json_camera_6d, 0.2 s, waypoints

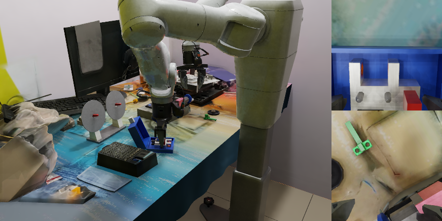R 120 -108 1330, 6 98 20, -95 12 -30, 59. L -14 114 1085, 1 93 37, -9 36 -93, 63. Camera 522, -1 -93 -36
{"right": {"position": [0.120, -0.108, 1.330], "rotation": [0.319, 0.173, -0.932, -0.946, 0.123, -0.301], "gripper": 0.059}, "left": {"position": [-0.014, 0.114, 1.085], "rotation": [0.996, 0.028, -0.088, -0.092, 0.364, -0.927], "gripper": 0.063}}

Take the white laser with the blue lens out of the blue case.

{"right": {"position": [0.120, -0.108, 1.330], "rotation": [0.304, 0.176, -0.936, -0.951, 0.115, -0.287], "gripper": 0.060}, "left": {"position": [-0.015, 0.115, 1.085], "rotation": [0.995, 0.030, -0.100, -0.104, 0.357, -0.928], "gripper": 0.011}}
